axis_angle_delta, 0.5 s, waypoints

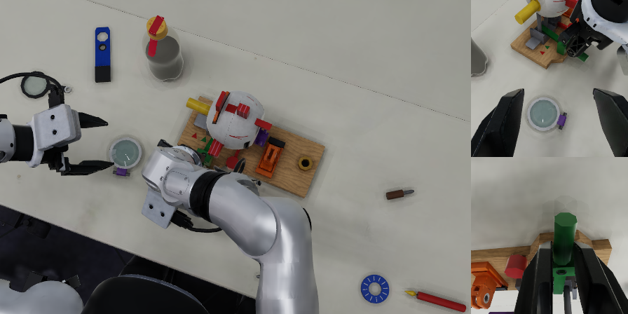R 274 75 36, 26 -8 -96, 23 97 -2, 14. L 247 200 130, 39 -71 -58, -87 -49 1, 56. Camera 84 -55 941, 24 8 -97, 31 -95 0

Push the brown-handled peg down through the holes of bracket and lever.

right position: 0.2 0.0 0.1; rotation: 0.94 -0.33 -0.08 0.4; gripper: 2.5
left gripper: 5.7
